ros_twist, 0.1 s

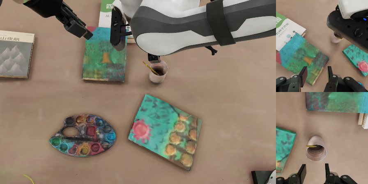R 397 -93 176, 10 -28 -95, 100 3 9, 43. L 408 122 258, 13 -49 -86, -84 -51 16, 46. Camera 0 -3 721, 43 -5 -90, 0 -100 6

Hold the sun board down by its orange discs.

right_twist: {linear: {x: -0.047, y: -0.013, z: 0.053}, angular: {x: 0.24, y: 0.11, z: -0.28}}
right_gripper: {position: 0.042}
left_twist: {linear: {x: 0.000, y: 0.000, z: 0.000}, angular: {x: 0.00, y: 0.00, z: 0.00}}
left_gripper: {position: 0.045}
